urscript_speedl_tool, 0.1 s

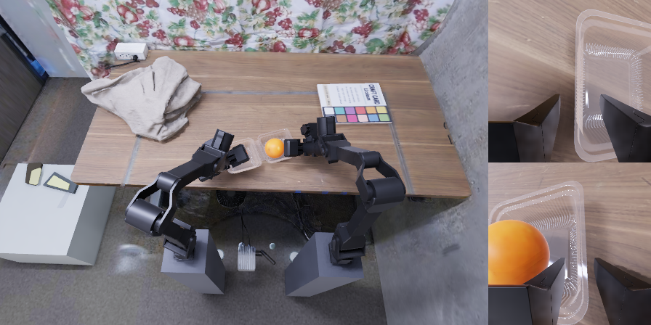R 187 894 566, -44 74 51, 90 36 26, 25. L -71 891 495, 15 86 48, 90 -32 29, 34. Camera 939, -1 87 49, 100 1 0

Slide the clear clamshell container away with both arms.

speedl(in_tool([-0.006, 0.000, 0.022, 0.01, -0.01, -0.02]), a=5) # right
rq_move(191) # right
speedl(in_tool([-0.003, -0.004, 0.019, 0.03, 0.04, 0.01]), a=5) # left
rq_move(167) # left
